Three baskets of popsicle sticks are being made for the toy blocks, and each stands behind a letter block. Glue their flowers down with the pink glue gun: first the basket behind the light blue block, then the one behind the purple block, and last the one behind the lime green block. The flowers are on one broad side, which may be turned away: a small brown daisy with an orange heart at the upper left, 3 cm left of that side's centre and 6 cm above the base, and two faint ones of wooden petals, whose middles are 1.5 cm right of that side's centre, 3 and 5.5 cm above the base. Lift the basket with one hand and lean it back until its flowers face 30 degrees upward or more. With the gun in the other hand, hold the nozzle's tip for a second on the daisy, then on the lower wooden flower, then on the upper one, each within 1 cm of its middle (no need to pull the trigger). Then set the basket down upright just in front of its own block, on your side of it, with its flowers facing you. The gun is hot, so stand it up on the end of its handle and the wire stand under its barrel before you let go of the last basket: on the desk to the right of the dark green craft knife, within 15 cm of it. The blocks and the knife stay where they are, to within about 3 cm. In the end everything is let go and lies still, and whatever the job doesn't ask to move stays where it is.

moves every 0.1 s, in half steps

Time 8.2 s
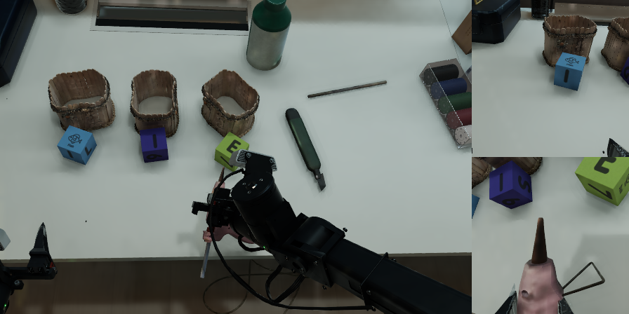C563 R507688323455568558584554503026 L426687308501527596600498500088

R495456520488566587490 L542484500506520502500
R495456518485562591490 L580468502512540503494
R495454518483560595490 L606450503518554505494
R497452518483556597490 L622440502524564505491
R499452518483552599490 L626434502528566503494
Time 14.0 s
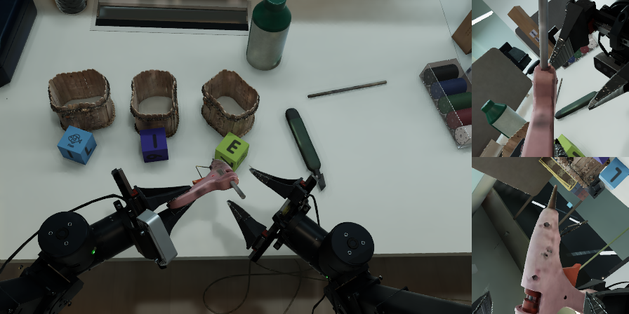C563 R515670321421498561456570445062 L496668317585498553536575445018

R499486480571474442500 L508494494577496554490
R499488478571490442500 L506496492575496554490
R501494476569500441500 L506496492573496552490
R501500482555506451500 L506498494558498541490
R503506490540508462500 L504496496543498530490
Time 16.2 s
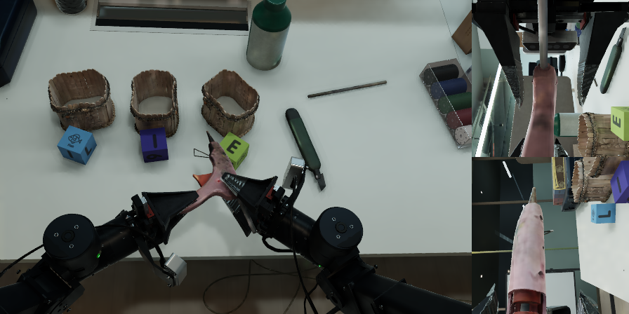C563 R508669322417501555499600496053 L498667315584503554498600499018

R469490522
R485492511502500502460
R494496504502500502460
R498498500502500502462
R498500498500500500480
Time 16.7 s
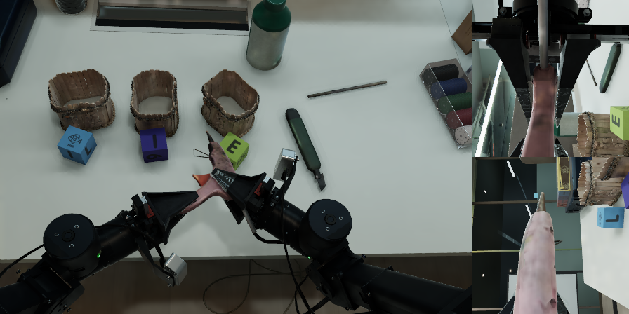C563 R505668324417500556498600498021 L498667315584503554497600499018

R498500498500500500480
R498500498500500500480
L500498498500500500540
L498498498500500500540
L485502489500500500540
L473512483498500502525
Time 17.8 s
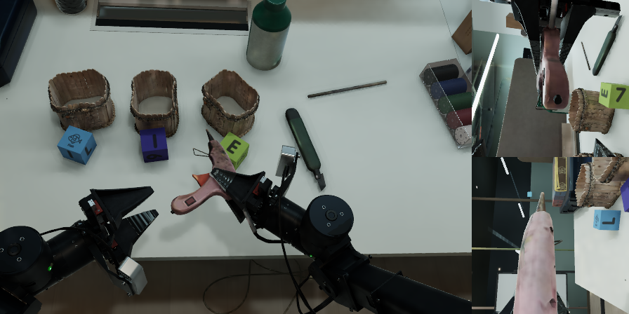C563 R505665324417505555509600504021 L481665313579507561504599484068

R497470484532488428490 L435540561411464487493
R497474478536480416490 L432542569405456483491
R499482476537474410490 L430544569405450481494
R501486476534464412490 L431544567409446479492
R503486474534458414490 L429542564413442478494
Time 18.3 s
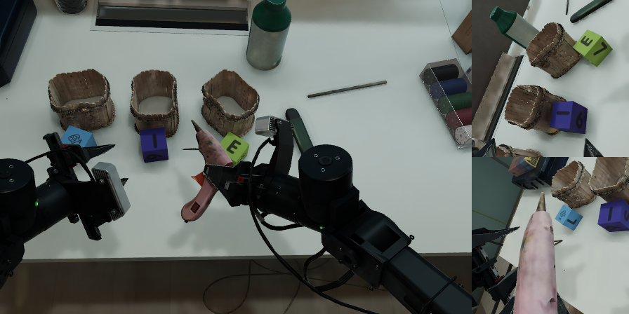C563 R504654321421541546559571539021 L465668331557541571534567434055

R503496474534450418490 L427540562417436478492
R503508472532444420490 L427538560421432478494
R505512472528436425490 L427536558425428478492
R508510470526430429490 L427536556427426478495
R508508468523426437490 L427536554431424480492
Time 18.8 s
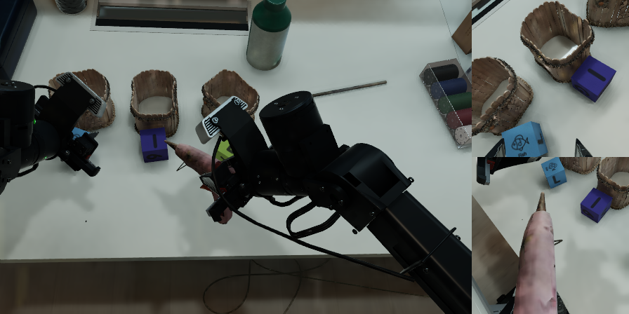C563 R503652317437573526556519581021 L450672349529572564579519442043

R508506468519422441490 L427536550435422483494
R509506472512436453490 L427534548439418485492
R511508475506450464490 L426532546441416487495
R511506481501472480490 L428530544442416491493
R509506486498488492490 L428530538444416493495
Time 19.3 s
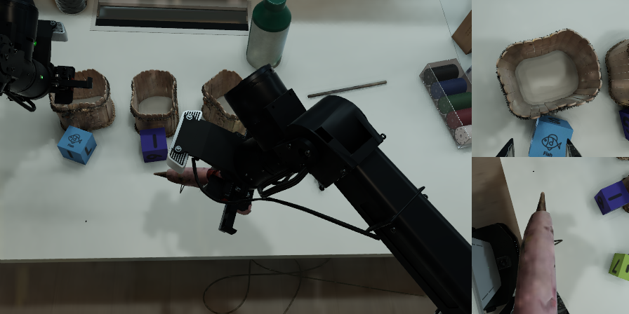C563 R503652315452587512523500597021 L434675368504591541600496500031

R506504490 L443528519456432498495
R504502492 L456524500464450500500
R504500492 L475514487476472501500
R502500492 L489510475484490501500
R502500494 L495506476488498501500
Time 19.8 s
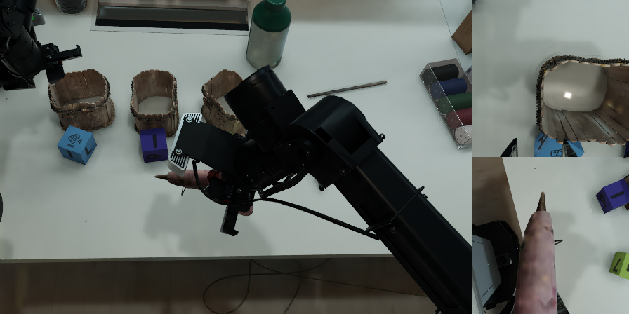C563 R504652314453587511522500598021 L427678373495597526596497529028

R502498494 L495504482492500504500
R500498496 L495506482492500504500
L495508484492500502500
L497500488
L498500492
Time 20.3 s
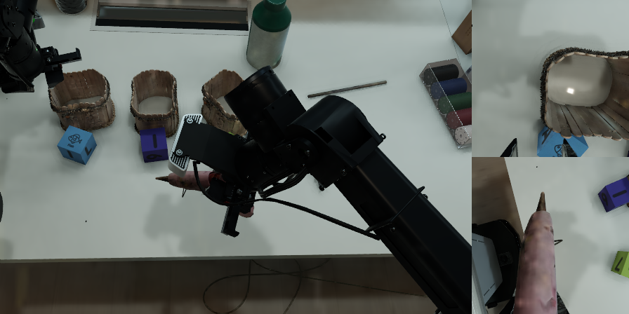C563 R504652314453588510522501598021 L427679371495597522596498529028

L500498496
hold
hold
hold
hold
L500514504496500502500
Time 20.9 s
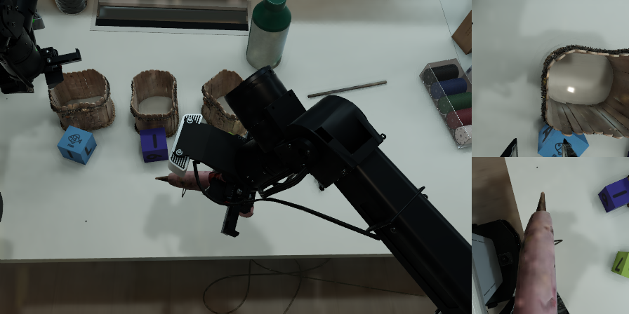C563 R504652314453587510522501598021 L427679371495597522596498529028

L500528508494500502500
L499556512488502503500
L501572514484502503500
L499568512488502501500
L500560508494502502500
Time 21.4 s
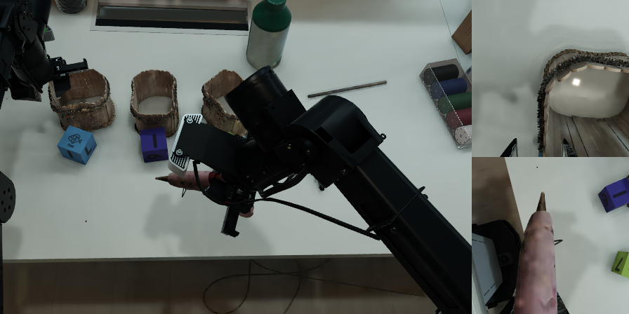C563 R504652314453587510522501598021 L427691373494599514596502529028

L499540510
L497522512
L497504510504500500472
L498500506502500500472
L500500502502500500487
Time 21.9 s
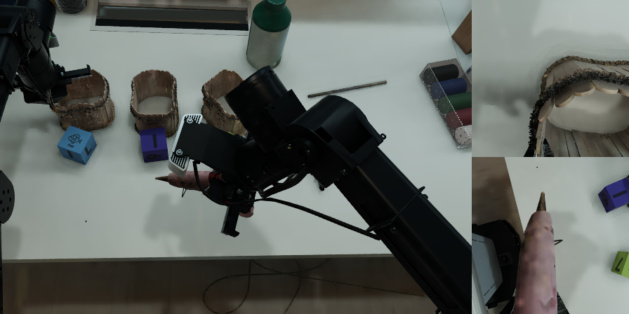C563 R504652314453587510522501598021 L427695374493599514596502528003

hold
hold
hold
hold
L500486500506500500498
L500468498512500501498
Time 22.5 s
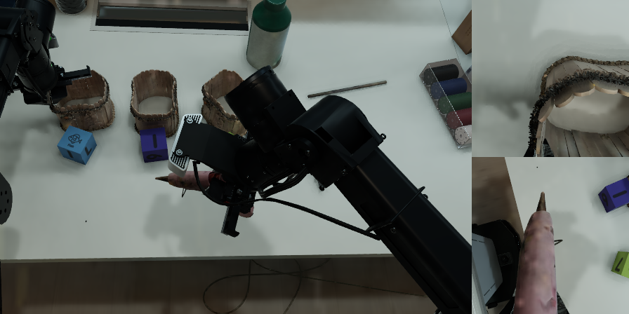C563 R504652314453587510522501598021 L427695374493599515596502529003

L500434494522500501498
L498404496534500500498
L502394492538500498498
L506398490538498496498
L524430461517486481498
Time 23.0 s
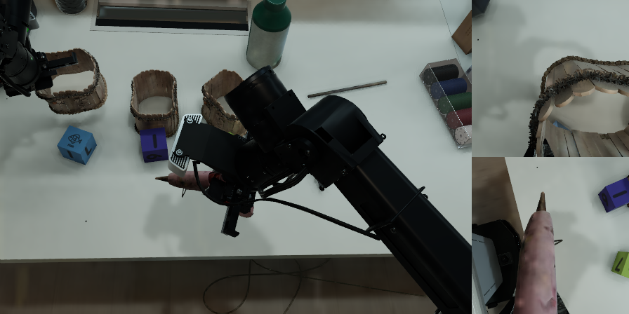C563 R504652314453587510522501598021 L427675369494593537595494530003

L543456434500474464498
L563482401479462449498
L572496381465454444498
L576500374455448444498
L576498374451446445498
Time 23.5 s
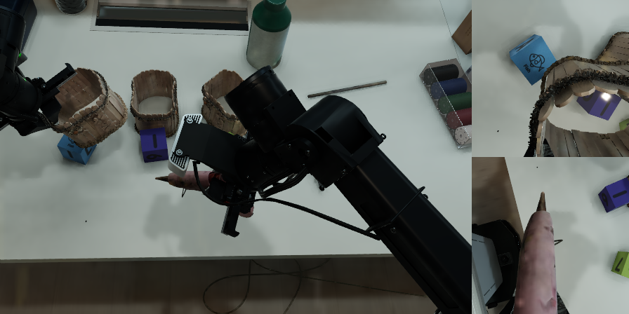C563 R504652314453587510522501598021 L440670345519596520573473562003

L576498374444442451498
L576496374440442455498
R484500499 L574496374434440461498
R466500498 L574496374432440465498
R456504500 L559496401443452473498
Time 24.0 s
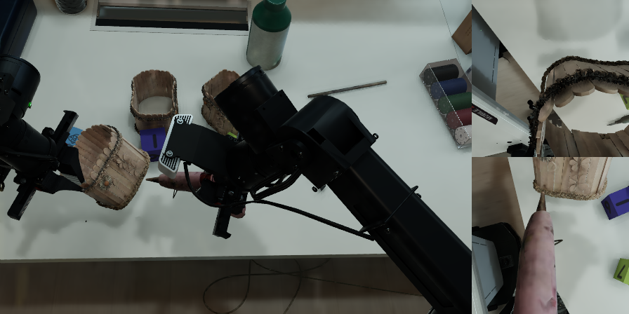C563 R500651313452587509520501598021 L456670317544589490531495595003

R456508504 L546492428455464482498
R474506507 L526494463475480489498
R490504507 L515496483488490493498
R500502508 L508496492494496496498
R500504508 L508496494496498496498
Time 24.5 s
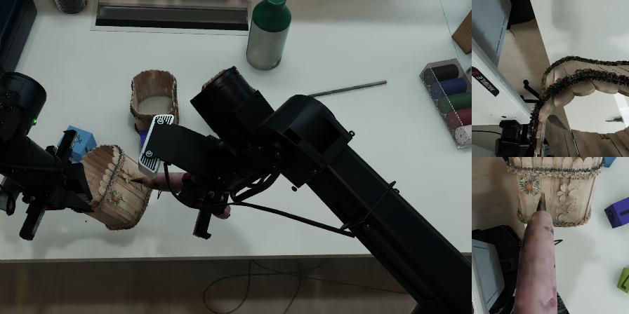C563 R495652312452587509521501598021 L459670311549586485519507598003

R502506506 L506496496
R502506506 L506496496
R500504506 L506496496
R500504504 L504498498
hold
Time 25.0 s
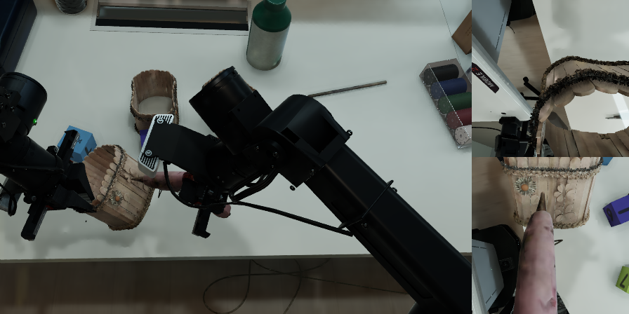C563 R495652313453587510521501598021 L460669310551585484519507598003

hold
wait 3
R494504496500500496490
R490510494498500492490
R483518485497500486490
R483522479495502482490
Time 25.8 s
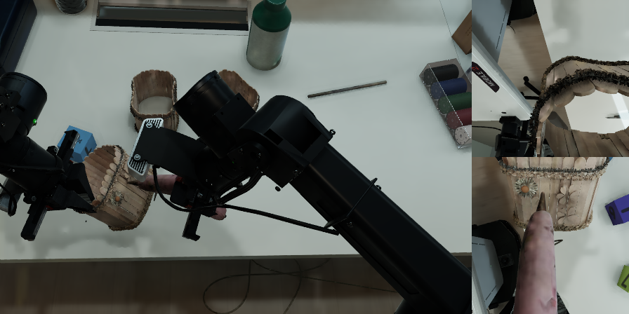C563 R492654312458590510522500598021 L460669310551585484519507598003

R485522479495502484490
R489518481497502484490
R491514490499500488490
R490512492498500492490
R492510498
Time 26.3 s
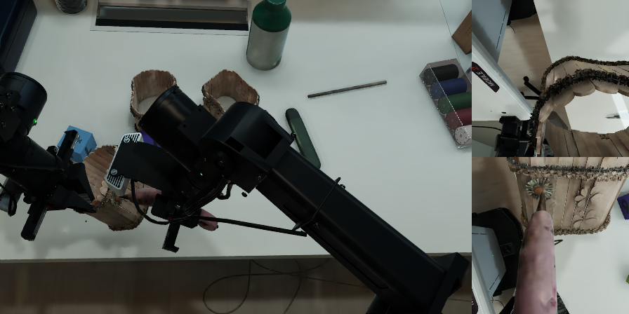C563 R489658309466594508522500598021 L460669310551585484519507598003

R492508500
R494506500
R494504500
R494502500
R496502500
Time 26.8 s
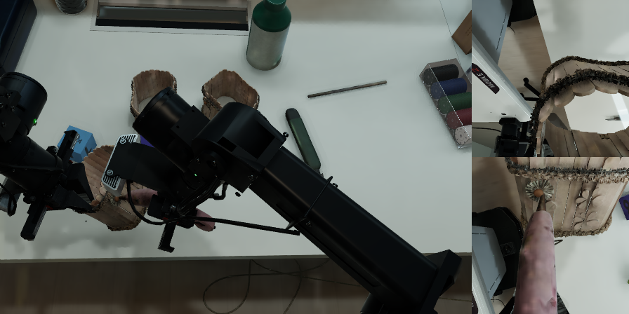C563 R488659310466594508522500597021 L460670310550585484519507598003

R496502498
R496500498
hold
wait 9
R514486495
R530470492
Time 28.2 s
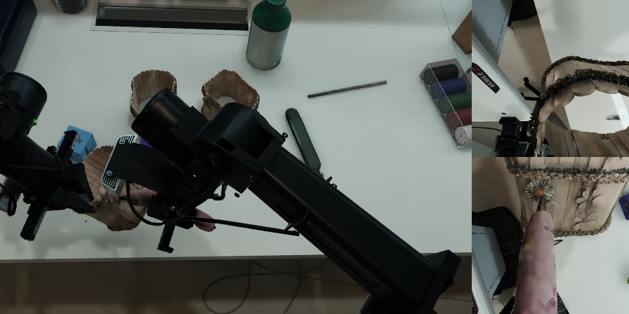C563 R488658309467594508523500597021 L460669310551584484519508598003

R540478502
R543492514 L492504502
R543510526 L486508503502500508498
R540518532 L488508501502500508498
R532518532 L492506502502500506498
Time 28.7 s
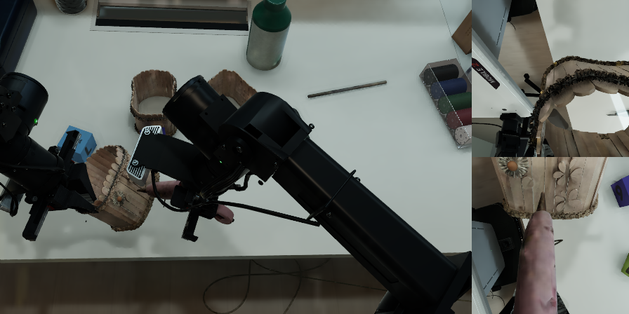C563 R496660314467594507523501597021 L461669310552584483519508598003

R527518529 L494504502
R515514521 L496502500
R507508512
R502504506
R502506504
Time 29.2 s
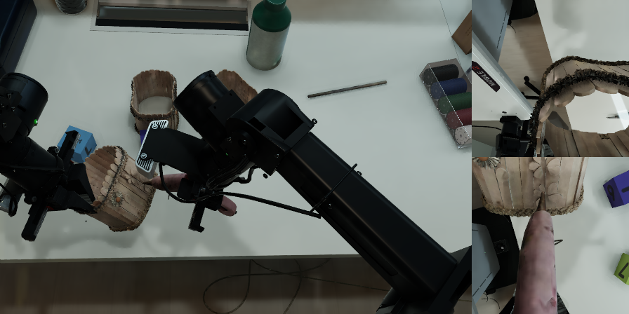C563 R496663317465593508522500597021 L460669310551585484519507598003

R500508504
R498508502
R498506502
R500504502
R504502502 L504496500
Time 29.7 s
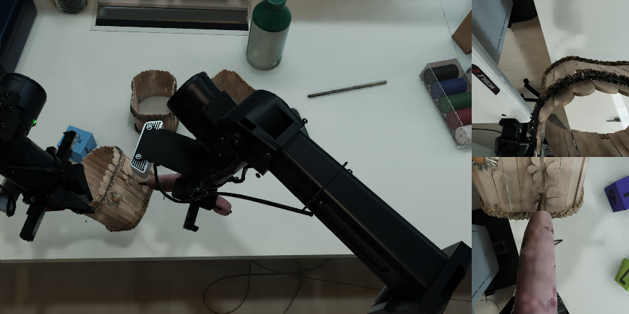C563 R495665318465593508522500598021 L459670310550585484518508598003

R506500500 L506496500
R506500500 L506496500
R506500500 L506496500
R506500500 L506496500
R506500500 L506496500
R506500500 L504498500
R506500500 L504498500
R506500500 L504498500
R504502500 L504498498
hold
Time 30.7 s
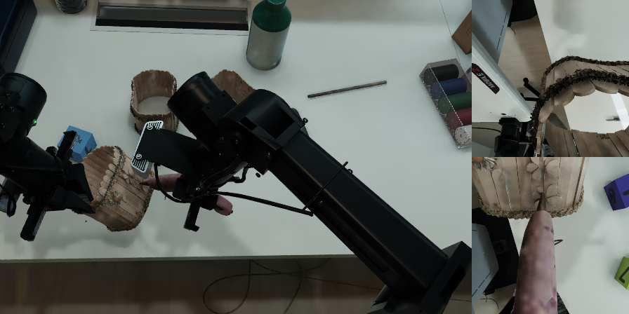C563 R495665318466594508522500598021 L460670310550585484518508598003

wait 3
R516486497
R530470494
R516466495
R492466500 L486508501500500508498
R476478503 L484510503499500510498
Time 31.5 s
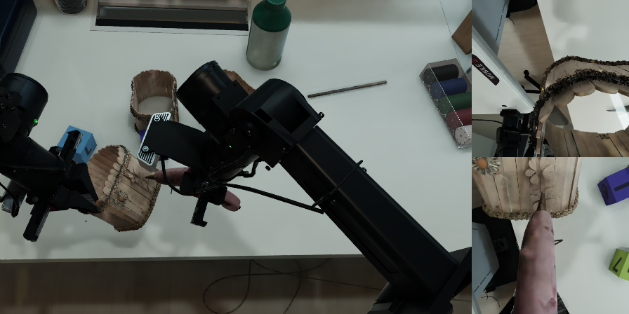C563 R497659318466594509523499597021 L462668310554583484519507598003

R474494503 L486508503499500510498
R478500501 L490506501500500506498
R482504501 L494506500
R486504501 L498504500
R486504503
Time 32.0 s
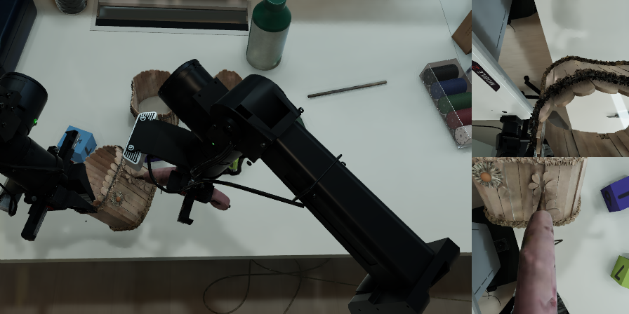C563 R493660319468594507523500597021 L460669310551584484519507598003

R486502503
R486500503
R488496503
R490496501
R492496502
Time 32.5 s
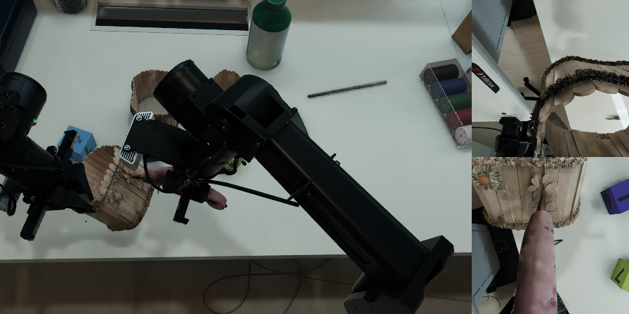C563 R492661319468594508523500597021 L460669310550585484519507598003

R492496502
R492496500
R494496500
R494496500
R494498500
R494498500
R494498500
R496498500
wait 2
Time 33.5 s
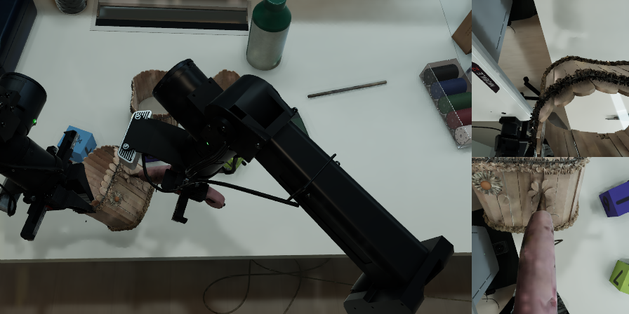C563 R492660319467594508523499597021 L460669310551585484519508598003

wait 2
R512488495
R526476491
R551464479500500508490
R572456468503500514490 L496502500
R568464467505500518490 L478512509511512511498
R556478471507500520490 L463520518523524515498
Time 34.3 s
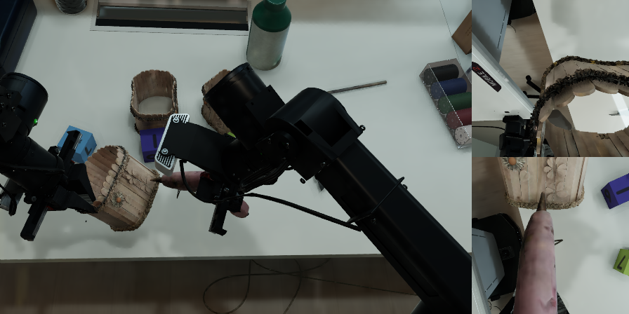C563 R503653313456589509523502597021 L460670310550585484524504597003

R531492484505498512490 L440532533541548522498
R512496497 L422542546553566529498
R506500504 L411550552554580537498
R510504503 L409550551552584541498
R510502501 L409548551544588544498
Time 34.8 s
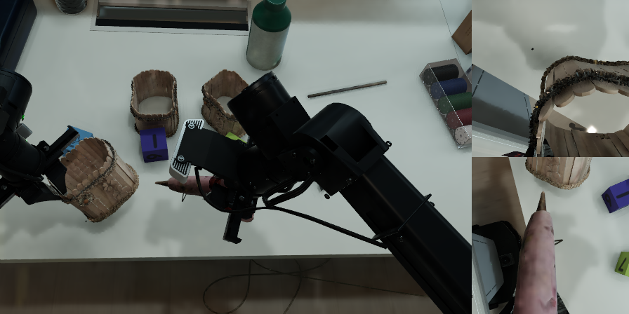C563 R504652312452587510521501598021 L444679320526597497572482567003

R510502501 L407546553540588546498
R508502500 L411548554532584548498
R508502500 L413550552526578547498
R506502500 L438548537516554537498
L459546524511532525498
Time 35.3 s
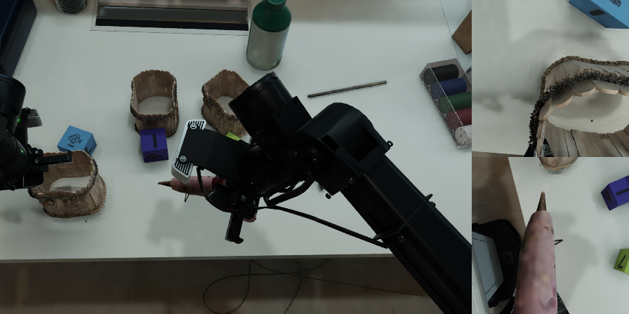C563 R505652312452587510522500598021 L428691328500600509599498515003

L477532515507514514498
L485518511504506508498
L488506509504500506525
L490504505502498506525
L490502503502498506516
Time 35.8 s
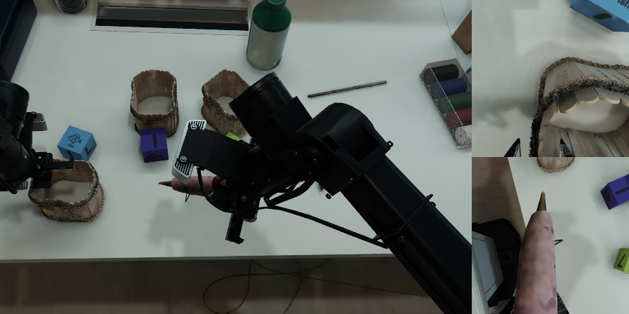C563 R505652312453588510522500598021 L427695329499599510600500509025

L490502503
L488500503
L488500501
L492502502
L494500502
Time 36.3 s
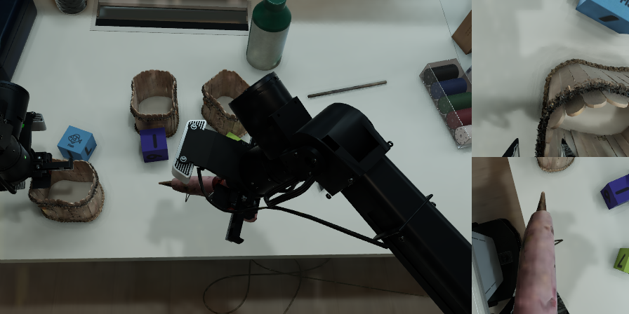C563 R505652312453588510522500598021 L426695330497599511600502510026

hold
hold
hold
L500484498
L500466496
L508436494500506500500
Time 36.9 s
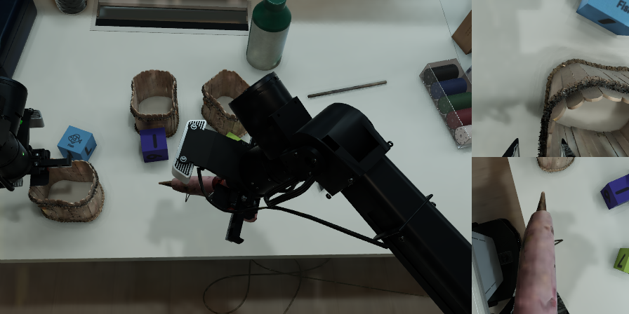C563 R505652312453588510522500598021 L426691330496599511599503510026

L516414495500514502500
L545418516502542506500
L570434534501568510500
L593468553501594514500
L601492563503608520500
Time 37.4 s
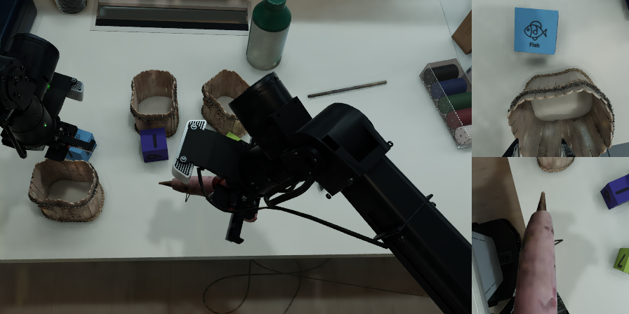C563 R505652312453588510522500598021 L441676339496599517593509464026

L609506572505614522500
L610506574507616522500
L608506576509616522506
L606506573509614524506
L583504554507592520500
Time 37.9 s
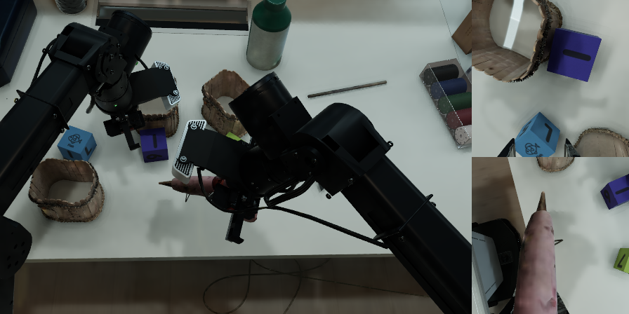C563 R505652312453588510522500598021 L467679358499597525529524407031

L560504535505570516500
L527498515501538510500
L508498504500516504500
L498498496
hold
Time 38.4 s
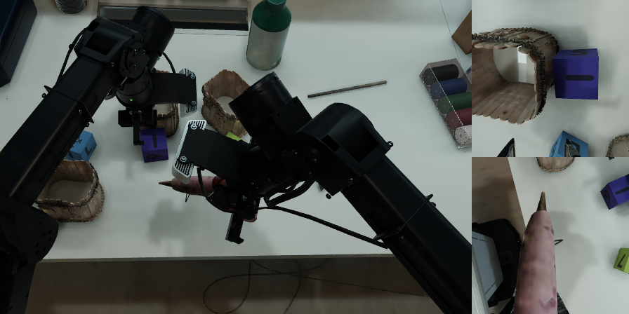C563 R505652312453588510522500598021 L472679362500597526506526404031

hold
L502496498
L502496498
L502496498
L502496498
L502496498
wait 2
L504510506498502502500
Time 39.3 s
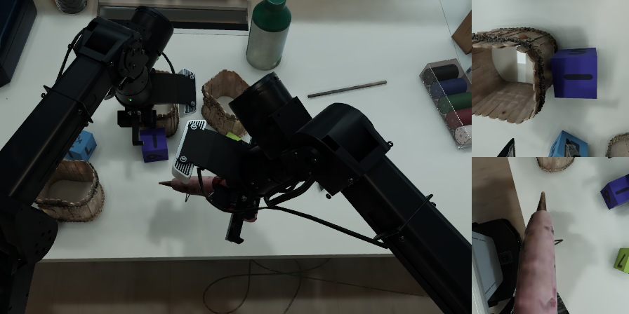C563 R505652312453588510522500598021 L472679362500597526505526404031

L505524512
L507552520492502506500
L507570526488504505500
L503570520490504505500
L499560514494502504500
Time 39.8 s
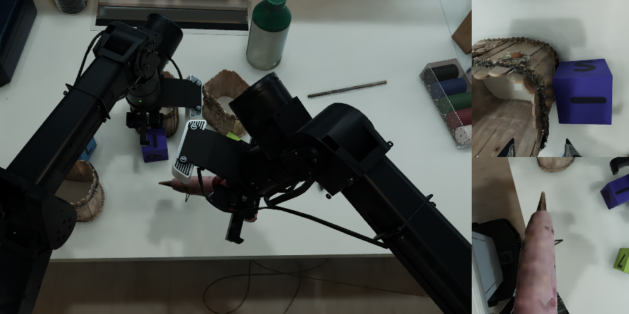C563 R505652312453588510522500598021 L474689365498598521502521402031

L499542514
L499534512
L500524508500500500469
L500514506500500500469
L498508504500500500483
